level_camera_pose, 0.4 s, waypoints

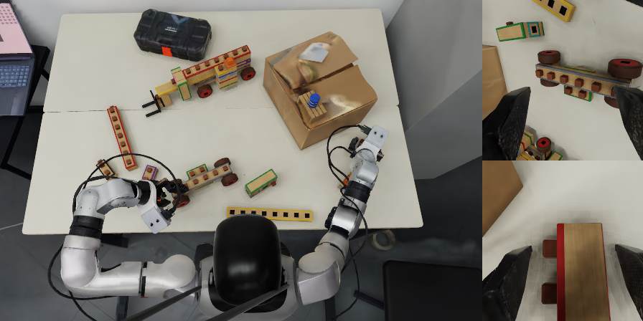R 386 1012 391, 36 71 60, 86 0 -51, 66. L -175 850 192, 53 84 12, -77 54 -34, 66. Camera 1034, -1 95 32, 100 1 0
R597753348536571560586500449066 L456712298553584512423554466066

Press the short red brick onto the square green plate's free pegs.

R597754349536571561586500449026 L456712298553584512423554466067
